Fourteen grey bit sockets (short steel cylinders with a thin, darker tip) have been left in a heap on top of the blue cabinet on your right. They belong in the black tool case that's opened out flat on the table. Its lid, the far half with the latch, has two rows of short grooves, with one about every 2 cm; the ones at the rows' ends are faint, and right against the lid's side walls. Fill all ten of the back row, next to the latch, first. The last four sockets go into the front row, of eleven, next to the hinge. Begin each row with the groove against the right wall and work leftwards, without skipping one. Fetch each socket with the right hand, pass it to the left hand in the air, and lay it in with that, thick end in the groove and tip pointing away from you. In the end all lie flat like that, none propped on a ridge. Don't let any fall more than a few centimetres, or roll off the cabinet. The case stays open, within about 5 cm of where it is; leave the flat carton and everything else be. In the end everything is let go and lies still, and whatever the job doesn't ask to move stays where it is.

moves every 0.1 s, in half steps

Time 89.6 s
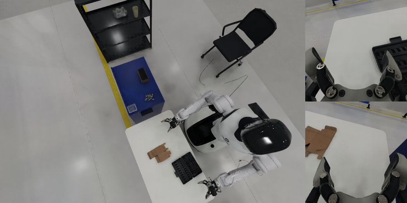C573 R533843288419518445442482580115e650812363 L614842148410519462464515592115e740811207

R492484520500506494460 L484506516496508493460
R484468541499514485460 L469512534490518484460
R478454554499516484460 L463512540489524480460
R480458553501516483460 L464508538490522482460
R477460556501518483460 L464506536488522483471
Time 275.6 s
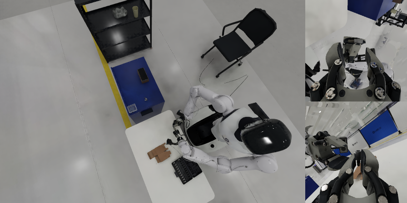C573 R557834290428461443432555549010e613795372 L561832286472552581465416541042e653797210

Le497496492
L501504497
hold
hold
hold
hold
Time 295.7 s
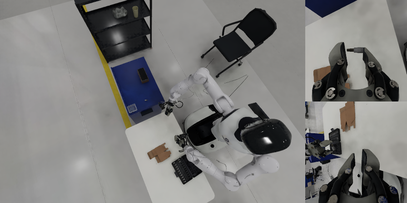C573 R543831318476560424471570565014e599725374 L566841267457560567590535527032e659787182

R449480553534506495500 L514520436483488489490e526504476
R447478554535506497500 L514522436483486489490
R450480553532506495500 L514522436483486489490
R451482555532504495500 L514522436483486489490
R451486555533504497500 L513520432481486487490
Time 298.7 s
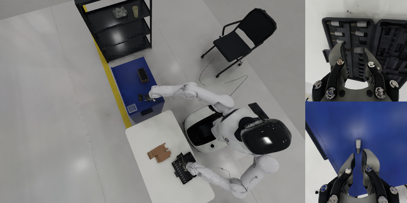C573 R490835362466594502489494599014e579737348 L581869200476597501584521550032e668785172

hold
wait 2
R489522499 L499514498
R478544499501502502500 L499530498499498503490
R484548503 L502534499
R491538503 L505528502
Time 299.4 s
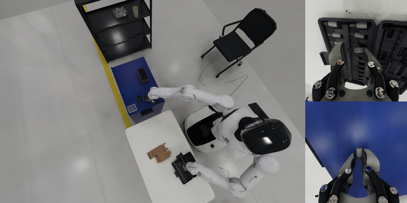C573 R487842362465594502490494599014e577745346 L581873199475597500584522550032e668786173

R492522503 L501518502
R496516499 L500514500
R498508501 L501508502
L501504502
R500500500500500500493 L499502503502500499514
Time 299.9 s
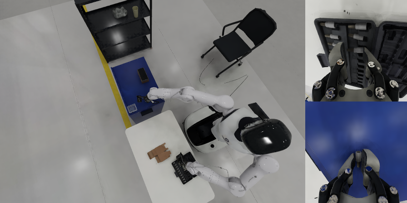C573 R486844362465594502490494599012e577749345 L581875199475597500584522551032e668787173

R500500500500500500493 L499502503502500499505
hold
hold
hold
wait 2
R500488500 L500488500
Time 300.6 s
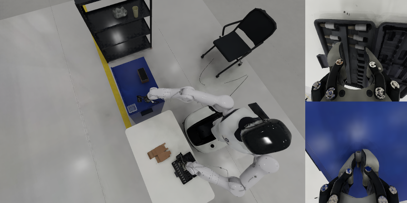C573 R486844362465594502490494599011e577748345 L581875199475597501584521551037e668786173

R500476500 L502476499
R498456501 L499456496
R499444503 L499442496
R498460501 L497460497
R498484501 L497484499
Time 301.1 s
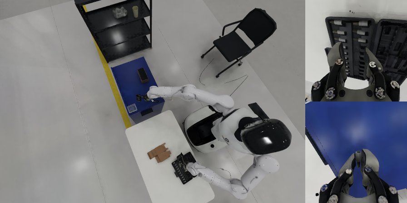C573 R485835362465593502490494599011e578741346 L581867199475597501583521551037e668784171

hold
hold
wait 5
R521494480497500503490 L495488523505494496507
R541488461494498506490 L489474548511488494507
R553480446488498508490 L480464564516482492505
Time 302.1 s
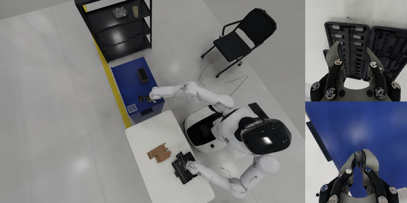C573 R491835358462592500490496599011e581733349 L581864205479598504581515556042e666784173

R554476448484498510490 L481464561521476488500
R557468457482498510490 L480466560523474488500
R557462468481498513490 L480468560524474490500
R556460472481498517490e561450568 L483470556523472488500
R558462472481498517490e566460568 L485470556525472487500
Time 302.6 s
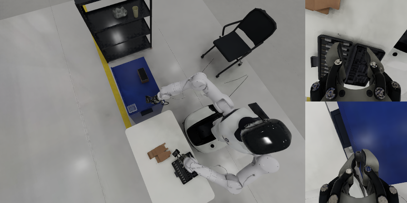C573 R505828350452587487488508599011e592718360 L577855220487597521566493575042e659784179

R557476457477498519490 L485472554525474487500
R553486450475498521490 L486474553525474487500e479490518
R553500446475498519490 L488474553525472487500e480488515
R551506445475498521490 L485472548523472488500
R550510441474498524490 L485472549523474486500
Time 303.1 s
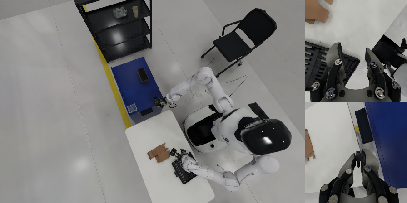C573 R517826337436571470483525595011e601717371 L574848234491592539545468584042e655783184

R552514442472496522490e517538543 L486474551523474486500
R548514443470496525490e513552544 L488476551525472487500
R546514444470498525490 L490476550525472487500e492498509
R546516444470498525490 L488476551525474485500e491496510
R545518447470496525490 L486476547523474486500
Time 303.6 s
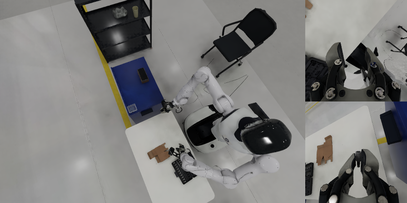C573 R528828322424544452471542586011e604731381 L572842247491582556519446582042e652784188

R546520448470496525490 L484474552525472487500
R545520451470498525490 L486476553525474487500
R540516455471500527490 L487476555525474487500
R538516457471500527490 L485476556525472487500
R537516460471498527490 L486478560525474487500
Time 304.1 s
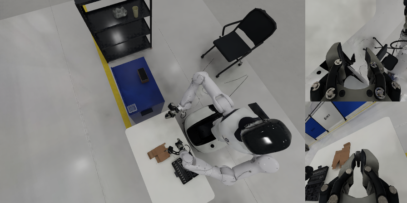C573 R539831309419510442455553572011e611760388 L568835260485570570493429570042e653788193

R537514460471498527490 L486476564525474487500
R536512458471500527490 L486478564525474485500
R536512458471498527490 L485480567525474487500
R535510461473498526490 L484486565523476488500
R529510467478500522490 L487492555520480489500
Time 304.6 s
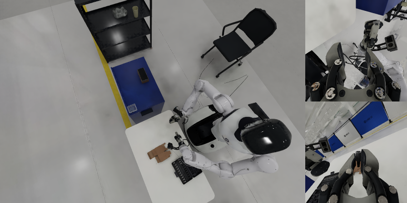C573 R549833297423477440439556556011e623788383 L564830275475557578472418550042e654794201

R524508473482500517490 L490496544516484490500
R511504488491500510490 L495502523509492495500
R509502490494500506490 L496506518504496499500
R511500490494500506490 L491510518
R514504487496500506490 L494510521503498497500
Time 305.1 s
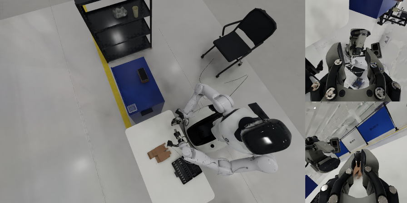C573 R553833293426466442435556551011e626797378 L563830281472553580467417544042e654797205

R509502490496500506490 L494510515
R509502490e519520487 L494508513
R510502492497500503490e521520488 L494506513502496499500
R509504495495502504490 L494506513
R509504495 L496508514
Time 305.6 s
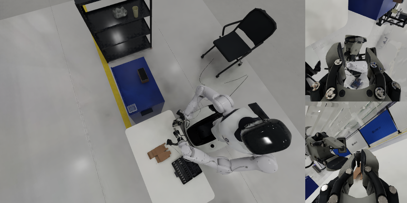C573 R556834290427461443432555549011e630801375 L561832285472552580465416542042e653797209

R503502497 L497506510
L499504503
hold
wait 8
L498508511
L496512518499498498500
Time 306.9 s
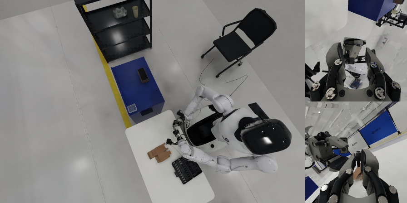C573 R556834290427461444432555549011e630802374 L561833287471552580464417542042e653797210

L496512520
L497510516
L498508511499500498500
L498506511
L495506510
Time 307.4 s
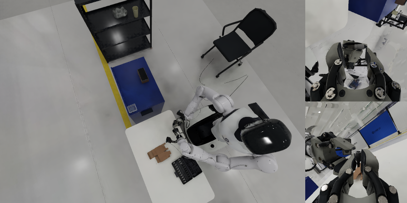C573 R556834290427461444432555549011e630802374 L560836290472553580462417542042e652796214

L494504508
L496504506
L496502506
L498500505500500500478e492490494
L499498503500500500478e493492492
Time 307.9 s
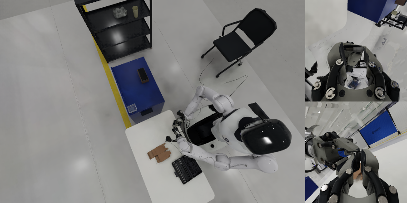C573 R556834290427460444432555549011e630802374 L560837293472553580462417541034e650795215

L499502496499502503486
L499500496499502503490
L499500496498500501490
L499500496500500500490
L499500496
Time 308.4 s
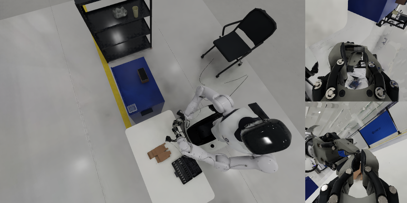C573 R556834290427461444432555549011e630802374 L560837292472553580463417542032e650794214

L499500496
hold
hold
R501500502498500501514
R501500502498500501509
R501500502500500500507
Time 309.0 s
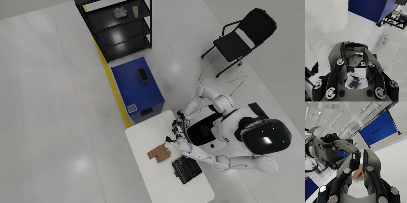C573 R556834290427460444432555549019e630802374 L559837291472553580463417542032e650794214

L501498504
L502498506
L502498506
R508504504 L501498504
R514508510
R519512519500502500500 L507490478498502501490
